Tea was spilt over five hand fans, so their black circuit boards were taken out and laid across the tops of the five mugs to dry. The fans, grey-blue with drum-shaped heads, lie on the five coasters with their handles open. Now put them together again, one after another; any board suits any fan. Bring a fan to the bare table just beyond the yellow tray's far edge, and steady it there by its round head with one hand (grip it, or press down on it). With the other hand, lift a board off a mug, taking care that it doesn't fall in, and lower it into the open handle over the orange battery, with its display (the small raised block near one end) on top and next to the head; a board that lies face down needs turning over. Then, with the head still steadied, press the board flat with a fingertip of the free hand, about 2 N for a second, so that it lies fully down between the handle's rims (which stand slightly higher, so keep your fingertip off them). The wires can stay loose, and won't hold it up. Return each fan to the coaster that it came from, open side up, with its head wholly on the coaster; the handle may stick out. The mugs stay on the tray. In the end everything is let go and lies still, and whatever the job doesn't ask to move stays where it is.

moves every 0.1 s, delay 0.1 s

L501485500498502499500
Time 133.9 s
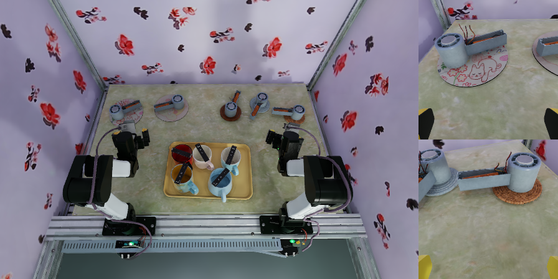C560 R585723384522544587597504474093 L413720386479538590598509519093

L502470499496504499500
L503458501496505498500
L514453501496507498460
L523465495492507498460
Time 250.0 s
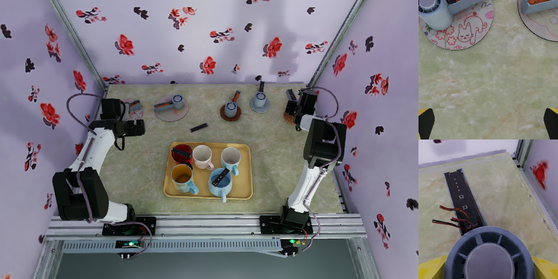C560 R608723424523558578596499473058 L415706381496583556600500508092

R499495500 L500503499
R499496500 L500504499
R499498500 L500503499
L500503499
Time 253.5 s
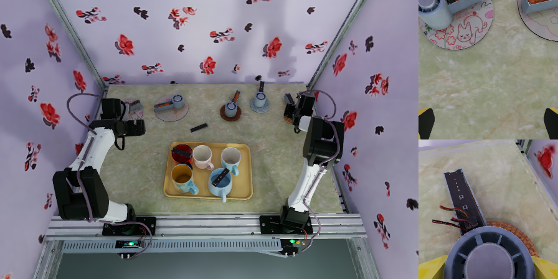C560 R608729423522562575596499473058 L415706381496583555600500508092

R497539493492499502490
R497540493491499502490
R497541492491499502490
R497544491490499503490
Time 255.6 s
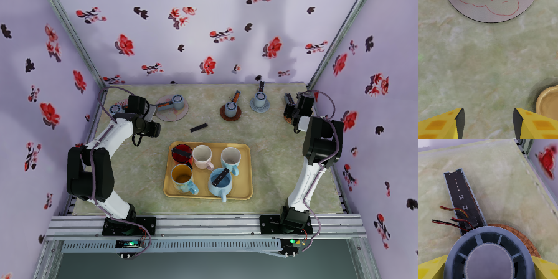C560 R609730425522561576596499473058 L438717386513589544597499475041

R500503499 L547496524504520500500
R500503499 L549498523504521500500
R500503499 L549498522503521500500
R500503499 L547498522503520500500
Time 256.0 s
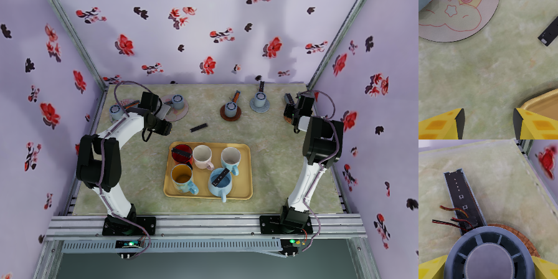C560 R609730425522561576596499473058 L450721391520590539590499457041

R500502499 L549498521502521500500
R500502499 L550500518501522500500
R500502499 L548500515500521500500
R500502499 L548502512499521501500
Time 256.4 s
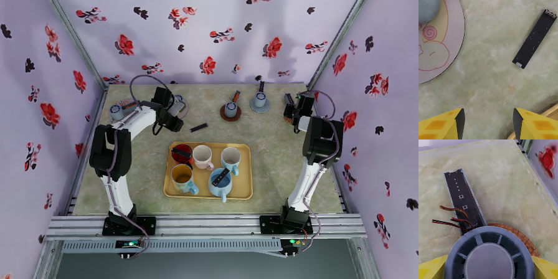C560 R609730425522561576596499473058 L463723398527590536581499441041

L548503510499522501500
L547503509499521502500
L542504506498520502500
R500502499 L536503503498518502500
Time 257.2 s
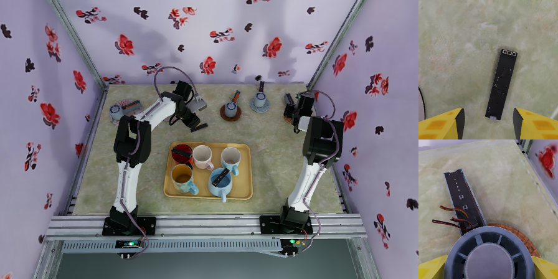C560 R609730425522561576596499473058 L482728406533591525560500420041

L518499496498509500500
L516500495498511501500
L515503495498513501500
L516504496498515501500
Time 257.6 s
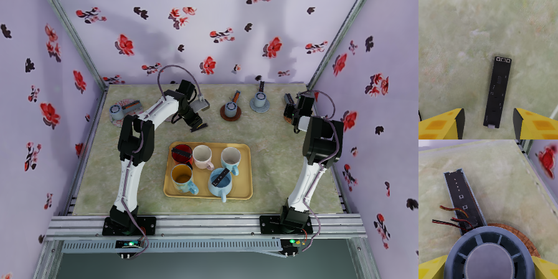C560 R609730425522561576596499473058 L485729407534591522554500416041

L516506495497517501500
L514503493498514501500
L512500492498510500500
L511498492498507500500
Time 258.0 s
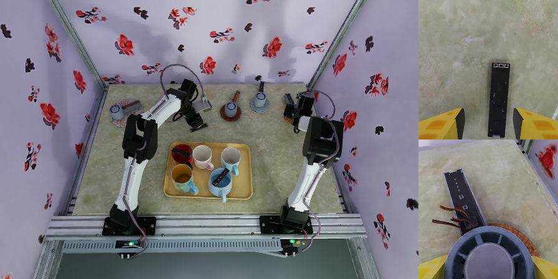C560 R609730425522561576596499473058 L486731408535592518545500411041

L511497493498505500500
L511496494499504499500
L511497494499504499500
L510498495499503499500
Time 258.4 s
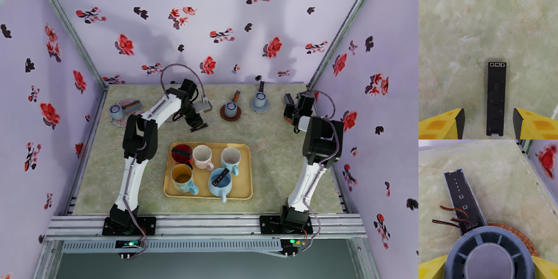C560 R609730425522561576596499473058 L487731407535592516542500409041

L507498497
L503500499
hold
hold
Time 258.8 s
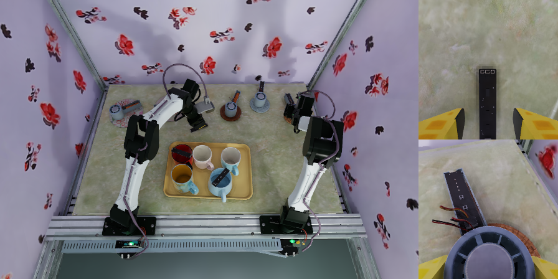C560 R609730425522561576596499473058 L489730406536592515540499408041

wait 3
L501508502
L503515503500500501500
L502515502
L503516503
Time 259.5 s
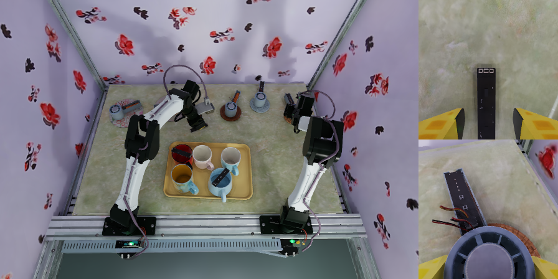C560 R609730424522561576596499473058 L489733405536593513540498408041

L505512505
L506510506503500499500
L506511506503500499500
L506512505503500499500
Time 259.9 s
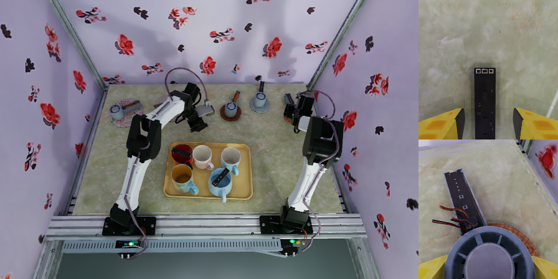C560 R609730424522561576596499473058 L489737405535593512540497408041

L506513505
L506513504
L505515502
L504513501
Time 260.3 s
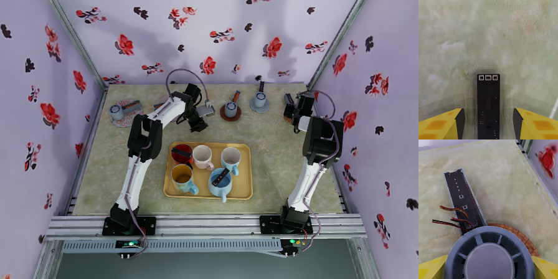C560 R609730424522561576596499473058 L490738406536593513540498408041

L503511500
L503508500
L503507500
L502507500
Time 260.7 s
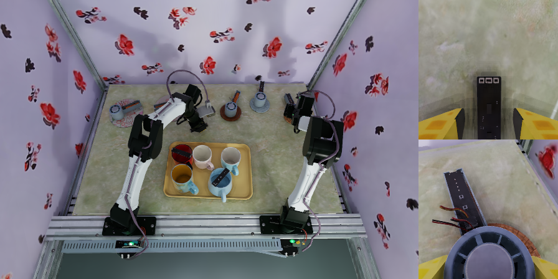C560 R609730424522561576596499473058 L490740407536592513540498408041

L502507500
L502506500
L502503501
L501501502
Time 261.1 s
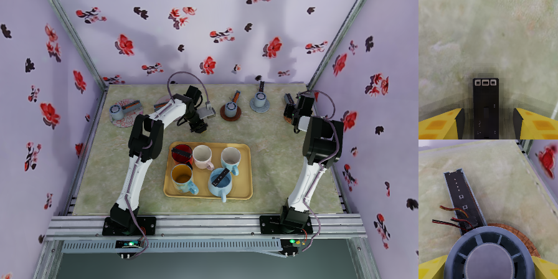C560 R609730424522561576596499473058 L491741406536592513539498408041

hold
L498501500
L498501500
L498501499
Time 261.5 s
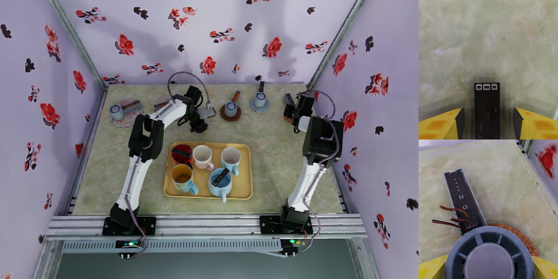C560 R609730424522561576596499473058 L491741407536592514539499408041

hold
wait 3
R500501500500500500536 L499500500500500501460
R500501500500500500536 L499500500500500501460
R500501500500500500529 L499499500500500501481
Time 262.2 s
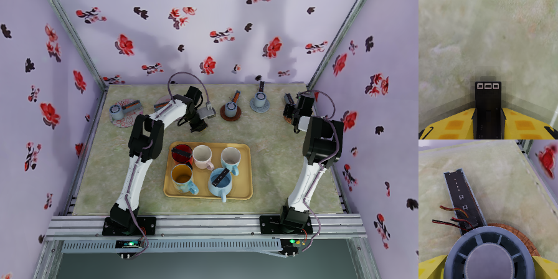C560 R609730424522561576596499473077 L491742407536592514539499408019

L499499500500500500481
L499499500500500500481
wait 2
L500484500
L500469500
L500461501
R499478497502498501500 L508447510502496494490
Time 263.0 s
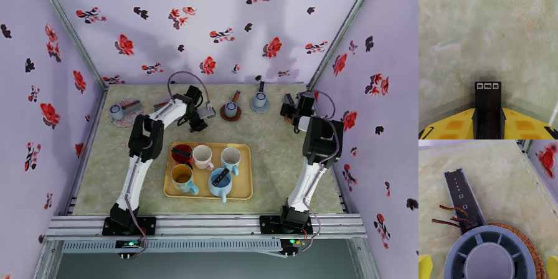C560 R609731424522561576596499473093 L491740406535593513540498408019

R497457494503496501500 L514439515504491489490
R495444490505494502500 L518443517504489484490
R493434488508492502500 L519451515503488482490
R491444488508492502500 L518456513503490482490
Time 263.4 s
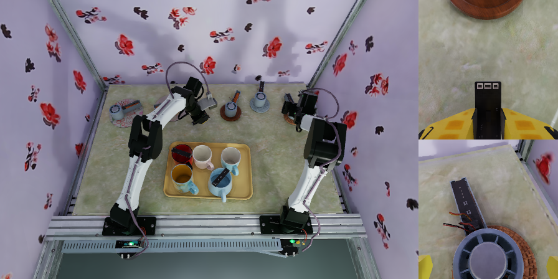C560 R608722423520559578597501475093 L494730411540590518547497412019

R484456485506489504460 L521452519506490480490
R476465483506487505460 L523447523508490478490
R474467483506486505473 L523446524509491478490
R468465484509484506493 L524441525510491476490
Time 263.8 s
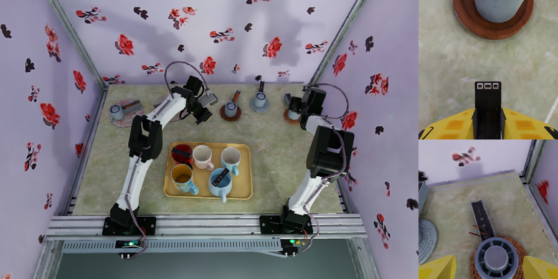C560 R605709420512553584598506483052 L498727413547586521555490417019

R463463485512482508500 L525436525510491473490
R469470489511485506500 L521440521510493477490
R465468491514485507500 L521436519509494475490
R461465491516484509500 L521432519509494474490
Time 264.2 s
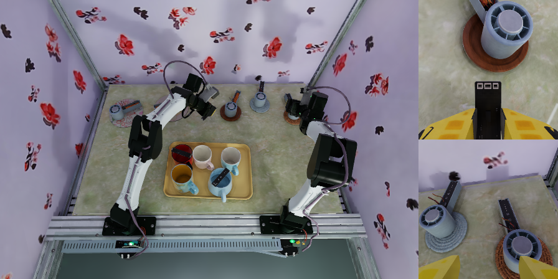C560 R597704414497548588599513496047 L503722418558577528561482423019

R465467493515486508500 L517436516509495477490
R462461493516485509500 L516431515509495475490
R456458492517484511500 L516427515509496473490
R459463492515485510500 L514430514509497476490
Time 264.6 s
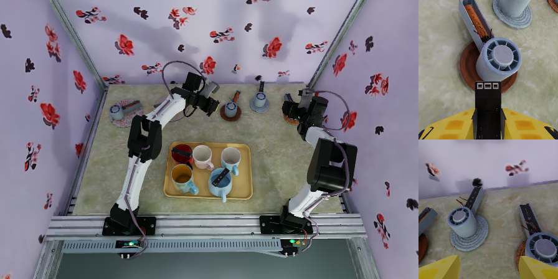C560 R590701411485539591598521507047 L508717421567567532563471428019

R456461490515484511500 L513425513510498475490
R455460489516484512500 L512422511509498473490
R463465490513487510500 L508428509509499478490
R469468493511489507500 L505432508510499481490
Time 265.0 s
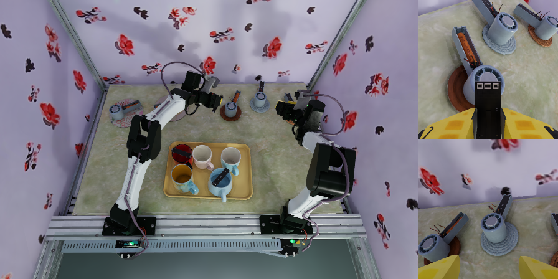C560 R579696408471528591593529521047 L513710423576555534560459431019

R467466492512488509500 L504428506510500480490
R459464487512486512500 L505422505509501476490
R464468487511488510500 L503427504510501479490
R470468490510490508500 L501430504511501482490
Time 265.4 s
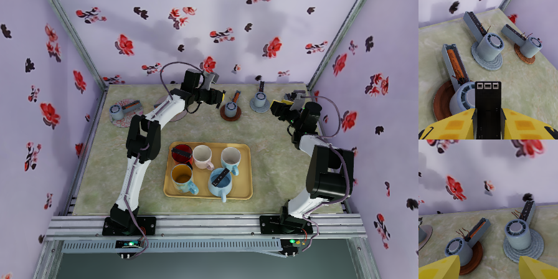C560 R571692406461519590588536531047 L516703424582544535556450433019

R469465488511489510500 L500428500510502480490
R460464485511487512500 L501421498509503477490
R465469486509488510500 L499427498510503480490
R470469488509490509500 L498428498511503482490
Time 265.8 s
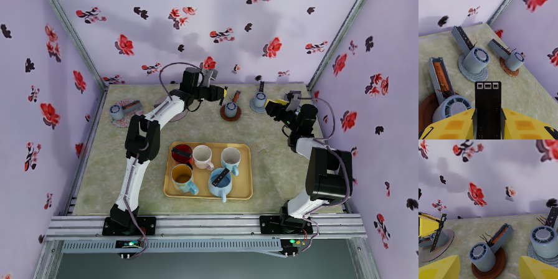C560 R563688404452511587582542540047 L518697424587534535549442435019

R469467486509490510500 L497425495510504481490
R461465482509487513500 L496421491509506478490
R465468484508489511500 L495427491510505481490
R471469485507490510500 L494428491511505483490
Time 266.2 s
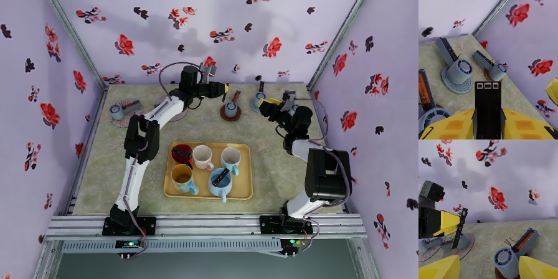C560 R555684401445502583574548548047 L519690424592523533539434435019

R470467484507490511500 L493426487510506482490
R462465481507488514500 L493422482510508480490
R467469483506490511500 L492428484510507483490
R472471484506491510500 L491429484511507484490
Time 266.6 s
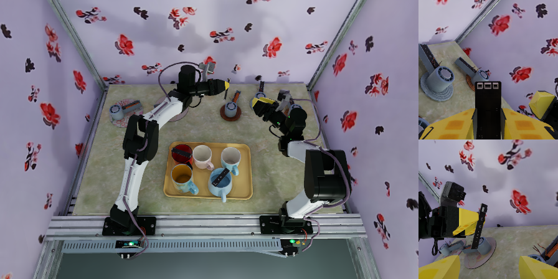C560 R546679398438494578564553555047 L520683421595512528528428436019

R472470484505492512500 L489430480511509484490
R463467480504490514500 L488430474510511482490
R460467479503489515500 L487431471509511482490
R463467480502491516500 L485432466510513483490
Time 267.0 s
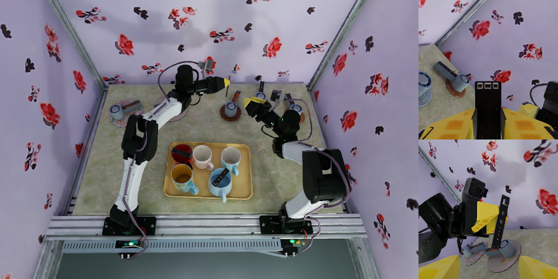C560 R535675394431486571552559562047 L520677418598501521515424436019

R468468483501493516500 L484434464510514484490
R472470485501494515500 L484436464511513486490
R479474488501496513500 L484441469511511488490
R486482492501497512500 L483448470511510490490
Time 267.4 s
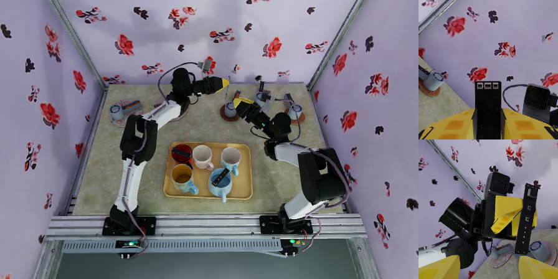C560 R524669389427478564538565566047 L519670411599490510498421438019

R491489495500497511500 L483454471511509491490
R492495497499497510500 L483459472511508493490
R493502498498497508500 L484460475511506493490
R493504498497497507500 L485460477511505494490
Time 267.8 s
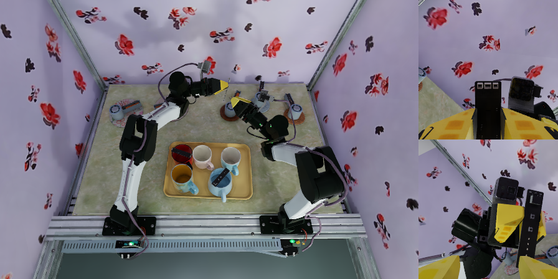C560 R522666387427471562530568567047 L518668405599485501488421439019

R493503498498497506500 L485460478511504494490
R493502498498497506500 L485461479511504494490
R492503497498497506500 L485462479511504494490
R493503497499498505500 L485464482511503495490
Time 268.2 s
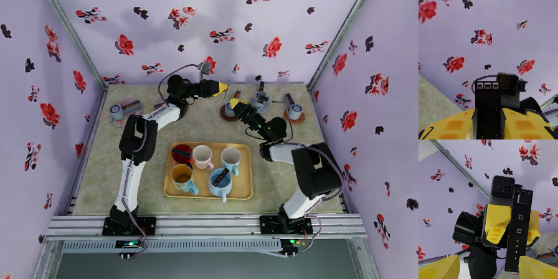C560 R520668387426469560525571566047 L517667402598483495483422440019

R494502498499499504500 L486466486510501496490
R496500500499500503500 L487467489510500496490
R497499500 L487468491509499496490
R497500501 L487467492510499496490
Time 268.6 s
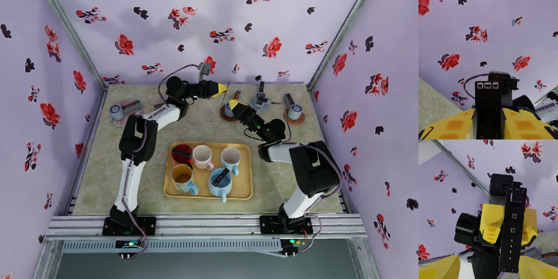C560 R520668386426468559522571566047 L517666400598482492481422440019

R496500500 L488468492509498496490
R497501500 L489471493509498496490
R498501501 L493479494506499497490
L498491498503500499490
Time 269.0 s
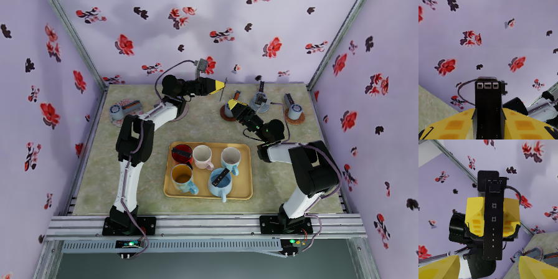C560 R519668386427467559521572566047 L514659398597479492479428434019

L501503502
L502507504
L502507504
L502506504
L502506503
L502506503
L502506503
L502506503
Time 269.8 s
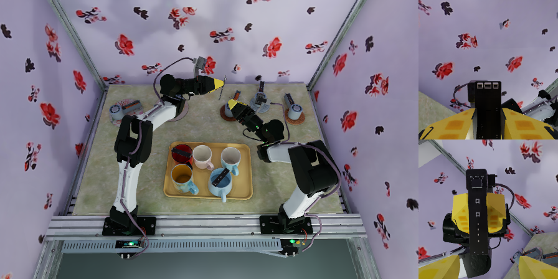C560 R519669386427467560521573565047 L513656397597478491478430432019

L502505503
L502505503
L501504502
L501503502
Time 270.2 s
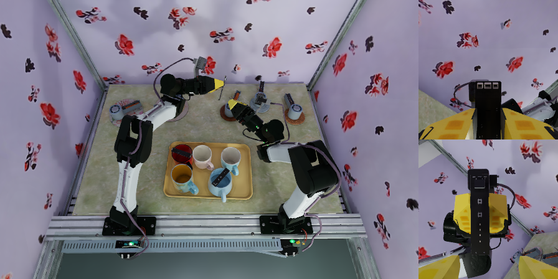C560 R519669386427467560521573566047 L513657397597479491479428434019

L501502501
hold
hold
hold
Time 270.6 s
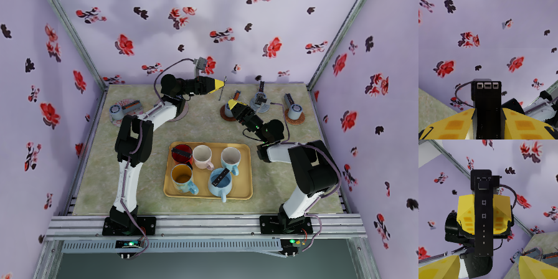C560 R519669386427467560521573566047 L514658398597479492479428434019

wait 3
R493494505
R487488510
R484485513
R487489515
R492497515497503499500
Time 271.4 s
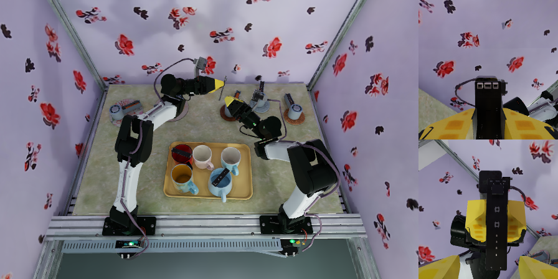C560 R515664387426464557518571568047 L514658398597479492479428434019

R494502515497503498500
R494502514497503498500
R494500513498503498500
R494498512499503498500
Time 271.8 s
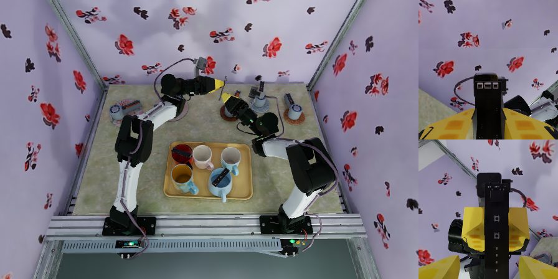C560 R512663390426465558518572567047 L514658398597479492479428434019

R494498512499503498500
R496500510499503498500
R498501508499503498500
R500502507499503497500
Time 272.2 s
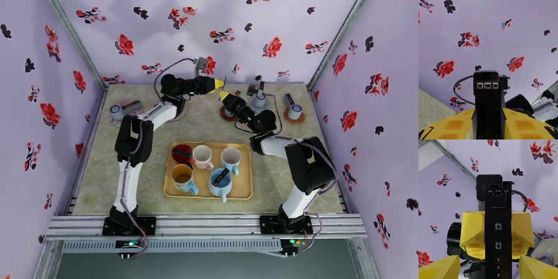C560 R510662391426465558518573566047 L514658398597479492479428434019

R501501507500502498500
R501501507500502498500
R501500506500502498500
R501500505
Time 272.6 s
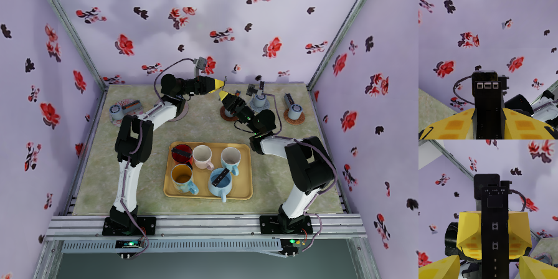C560 R510663392426466559519573566047 L514658398597479492479428434019

R501501504
R502500502
R502499501
hold
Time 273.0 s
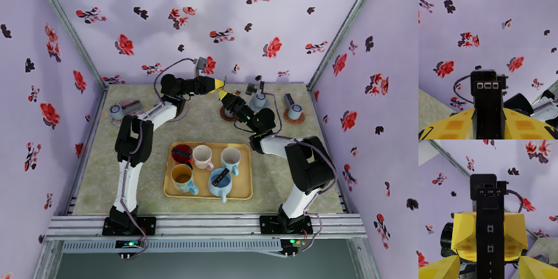C560 R510663393427468560521573565047 L514658398597479492479428434019

hold
R500498499
R500498499
R500498499
R500498500
R500498500
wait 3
R501499499
R503499500
R502499499
R502499499
R502499499
R502499499
R502499499501500500460
R502499499501500500460
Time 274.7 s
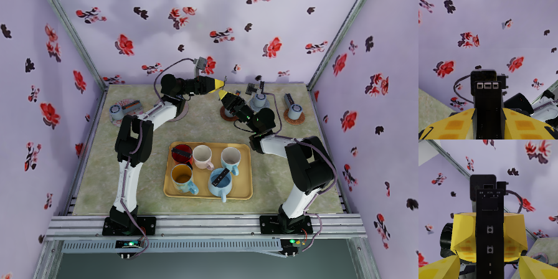C560 R510663393427468560521573565037 L514658398597479492479428434019

R502499499501500500474
R501499499501500500482
R501499499501500500482
R501499499501500500482
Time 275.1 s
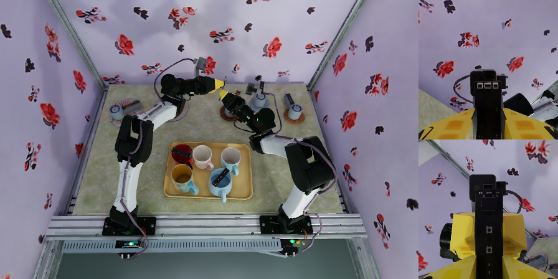C560 R510663393427468560521573565019 L514658398597479492479428434019

R501499499 L500500500500499500518
R501499499 L500500500500499500518
R501499499 L500500500500500500516
hold
R500499498
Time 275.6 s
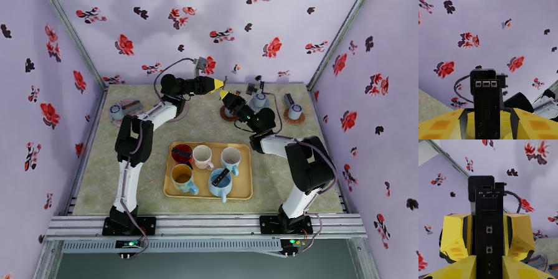C560 R510663393427468560522573565019 L514658398597479492479429433036

hold
L492502501
L486504501
L482505501
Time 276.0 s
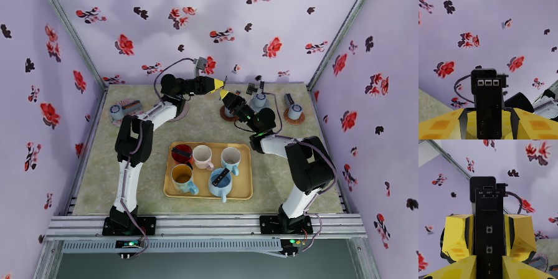C560 R511663393427467560521572566019 L513658398597479491479429433036

L479507502
L481508501
L485507499
L487508498
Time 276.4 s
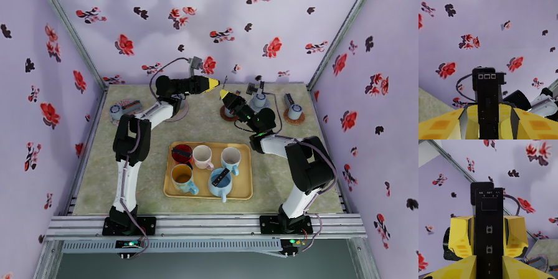C560 R511662393427467560521572566019 L509658399597478492479430432036

L488508499
L487508500
L488509501
L491510501
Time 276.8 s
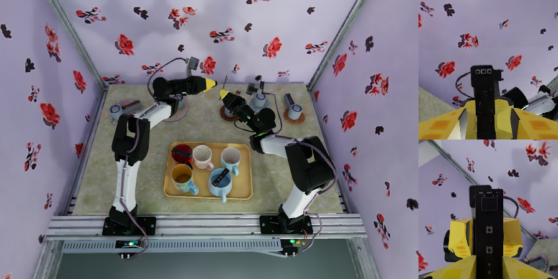C560 R511663393427467560522572566019 L506658398597478491478430432036

L494510501497500501500
L496510501497500501500
L496510501496500501500
L496507502497500501500
